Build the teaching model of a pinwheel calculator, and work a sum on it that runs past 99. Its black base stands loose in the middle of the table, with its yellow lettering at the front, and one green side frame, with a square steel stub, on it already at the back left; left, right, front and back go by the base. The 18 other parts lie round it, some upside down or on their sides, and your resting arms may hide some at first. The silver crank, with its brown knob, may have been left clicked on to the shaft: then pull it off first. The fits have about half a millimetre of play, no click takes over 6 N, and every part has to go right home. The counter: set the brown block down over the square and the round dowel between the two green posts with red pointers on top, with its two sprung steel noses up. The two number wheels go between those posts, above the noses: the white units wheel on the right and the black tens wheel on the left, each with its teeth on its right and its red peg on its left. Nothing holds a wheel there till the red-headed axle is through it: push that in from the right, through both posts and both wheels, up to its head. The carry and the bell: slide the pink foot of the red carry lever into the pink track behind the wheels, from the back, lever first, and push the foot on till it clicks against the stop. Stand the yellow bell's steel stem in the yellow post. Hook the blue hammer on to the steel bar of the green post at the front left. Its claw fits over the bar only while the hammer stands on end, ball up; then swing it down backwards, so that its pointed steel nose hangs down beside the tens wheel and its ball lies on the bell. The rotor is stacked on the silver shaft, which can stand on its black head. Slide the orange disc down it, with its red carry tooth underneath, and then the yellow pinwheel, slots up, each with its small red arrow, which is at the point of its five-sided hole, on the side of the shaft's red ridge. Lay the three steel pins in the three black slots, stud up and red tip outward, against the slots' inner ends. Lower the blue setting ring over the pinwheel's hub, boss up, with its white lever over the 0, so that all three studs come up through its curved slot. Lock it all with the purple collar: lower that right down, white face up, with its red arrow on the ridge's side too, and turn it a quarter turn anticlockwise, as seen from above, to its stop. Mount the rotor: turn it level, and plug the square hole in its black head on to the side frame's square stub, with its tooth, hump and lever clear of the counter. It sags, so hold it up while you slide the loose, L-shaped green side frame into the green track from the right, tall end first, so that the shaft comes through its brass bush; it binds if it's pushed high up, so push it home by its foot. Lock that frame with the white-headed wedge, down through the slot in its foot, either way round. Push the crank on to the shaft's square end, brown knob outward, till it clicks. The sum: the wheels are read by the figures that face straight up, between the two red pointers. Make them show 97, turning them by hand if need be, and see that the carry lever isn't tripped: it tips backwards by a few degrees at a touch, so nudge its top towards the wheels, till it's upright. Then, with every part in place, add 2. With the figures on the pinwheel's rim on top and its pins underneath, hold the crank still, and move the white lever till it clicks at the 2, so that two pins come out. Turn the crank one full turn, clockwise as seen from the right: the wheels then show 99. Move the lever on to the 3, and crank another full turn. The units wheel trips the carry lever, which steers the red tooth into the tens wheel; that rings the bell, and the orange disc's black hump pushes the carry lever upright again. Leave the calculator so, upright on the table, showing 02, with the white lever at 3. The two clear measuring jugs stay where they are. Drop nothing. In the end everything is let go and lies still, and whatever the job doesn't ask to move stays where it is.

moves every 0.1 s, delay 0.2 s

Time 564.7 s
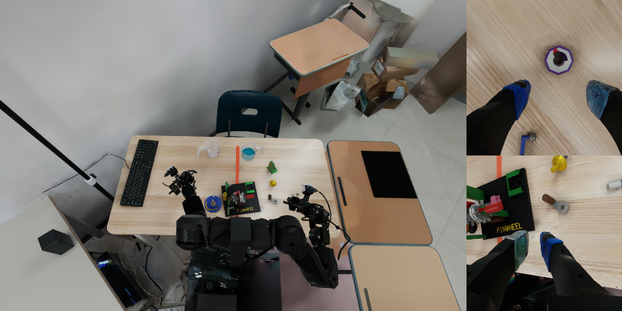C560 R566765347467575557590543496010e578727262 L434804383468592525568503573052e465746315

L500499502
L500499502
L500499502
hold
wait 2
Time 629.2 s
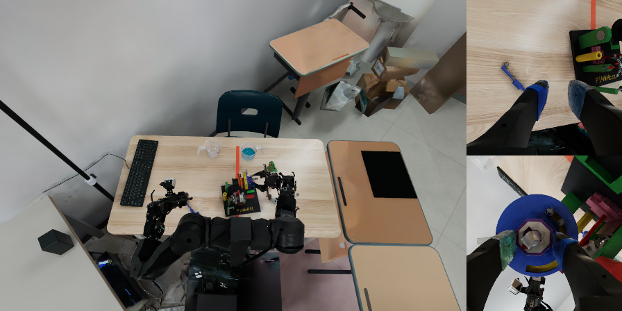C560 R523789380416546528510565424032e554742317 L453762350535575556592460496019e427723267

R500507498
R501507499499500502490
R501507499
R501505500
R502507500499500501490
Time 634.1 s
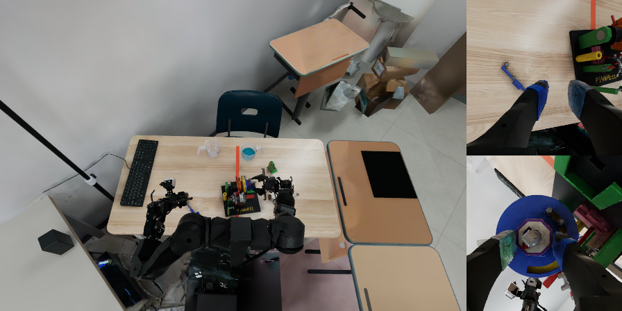C560 R521796378415543528507565424032e553739322 L453762350535575556592460496019e427723267

hold
hold
hold
R499500500
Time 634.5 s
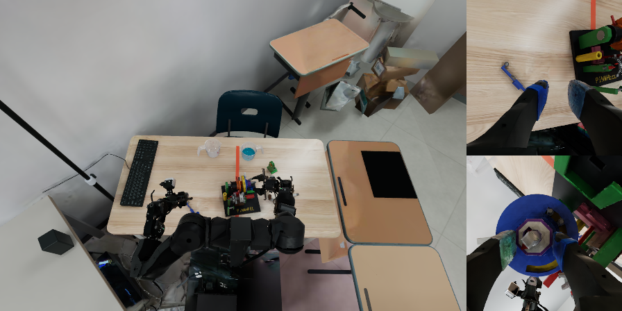C560 R521796378414543528508564424032e553738323 L453762350535575556592460496019e427723267

R500500500
R501500501
R502500501
R502499501500500502490
R501498501500499504490
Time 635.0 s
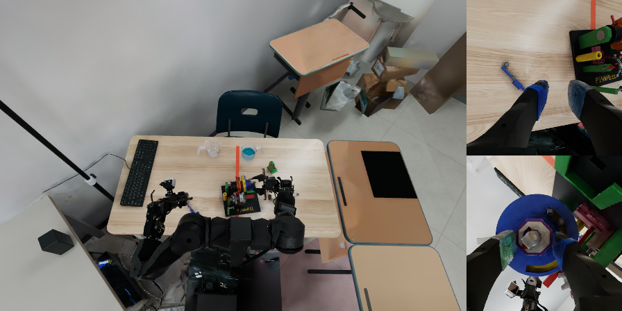C560 R521796378414543528508565424032e554738323 L453762350535575556592460496019e427723267

R497498500
R495500499
R496501499
R493501500
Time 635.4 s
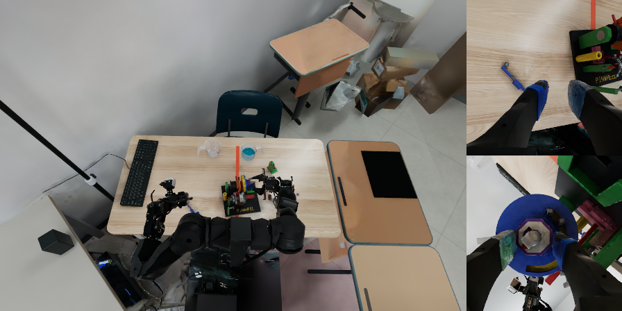C560 R520795378413540527506565424032e555734327 L453762350535575556592460496019e427723267

R491501499
R492501498
R495501498e490516483
R497501499e491516483
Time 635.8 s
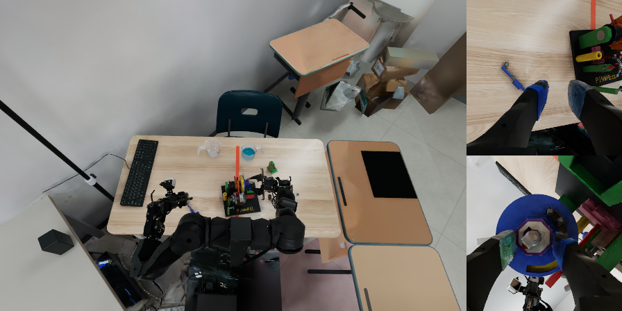C560 R518796378412540527506565424032e554734327 L453762350535575556592460496019e427723267

R496500499e491514485
R496500499e493509489
R498501499
R498501499
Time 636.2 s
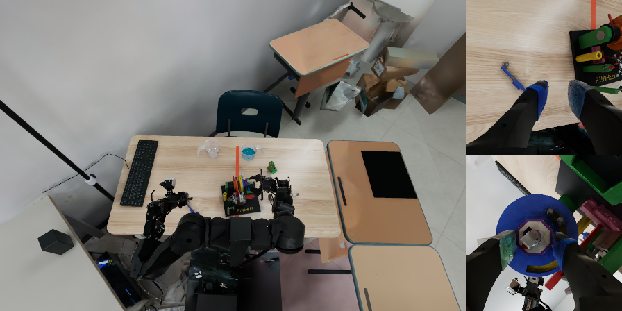C560 R517796378412540527506565424032e552738324 L453762350535575556592460496019e427723267

R498501499e498503496
Re497504496
Re497504495
Re497504495
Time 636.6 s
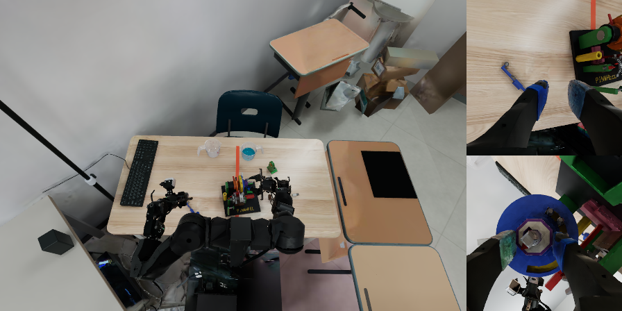C560 R517796378413540528506565424032e552738323 L453762350535575556592460496019e427723267

Re498504495
Re498504495
Re498504495
Re497504495
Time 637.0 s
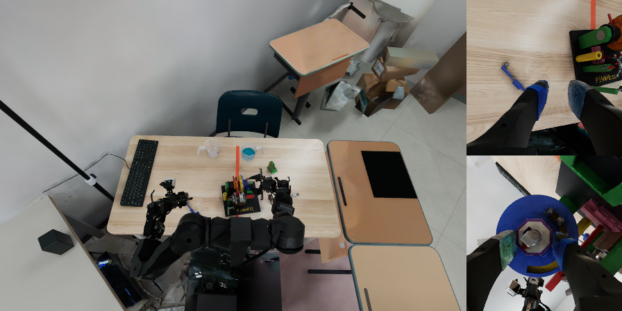C560 R517796378413540528506565424032e552738323 L453762350535575556592460496019e427723267

Re497504495
R498500499504500501490e498504494
R499499499508500501490e498505494
R498500498509500502490
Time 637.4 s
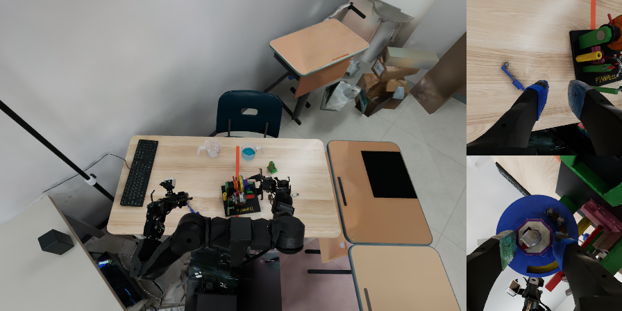C560 R517796378413540528506566425032e552738323 L453762350535575556592460496019e427723267

R498500498509500502490
R499500499505500502490
hold
hold
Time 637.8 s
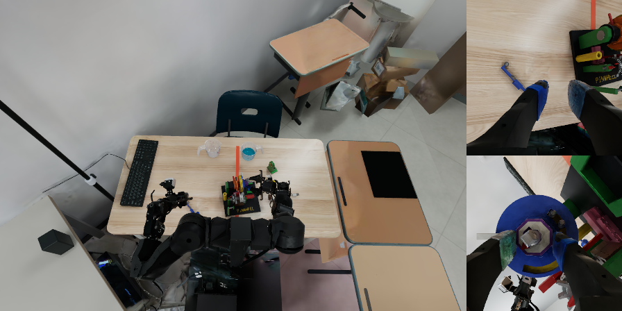C560 R516795379412535533505575434032e552739322 L453762350535575556592460496019e427723267

hold
hold
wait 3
L506502502500504502533
L512504505500508503533
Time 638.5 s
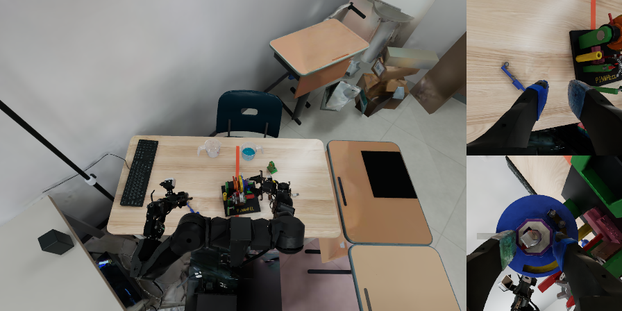C560 R516795379412534533504575434032e552738323 L453762350535575556592460496019e427723267

L519507509501514505519
L522509512501517506500e493508524
L524509512501518507500e494509528
L525507513502518506500
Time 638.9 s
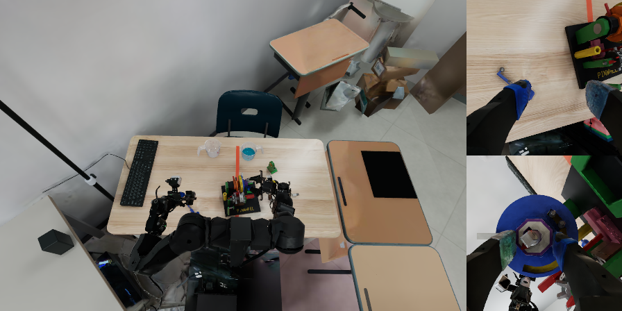C560 R516795379412534533504575434032e552738323 L458765352538577552592466483051e425724272

L525508513501519507500
L524509513501519507500
L524508514501519507500
L524508514502518507500
